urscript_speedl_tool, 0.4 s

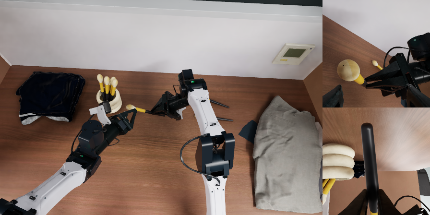R -9 768 393, -79 61 -7, 6 -3 -100, 11. L -105 689 345, 54 23 81, 62 -76 -19, 63. Camera 903, 2 88 47, 100 -2 0

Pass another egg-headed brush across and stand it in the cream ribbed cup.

speedl(in_tool([0.000, -0.001, 0.001, 0.00, 0.00, -0.01]), a=5) # right
rq_move(255) # right
speedl(in_tool([0.002, 0.001, 0.001, 0.00, 0.01, 0.00]), a=5) # left
rq_move(75) # left
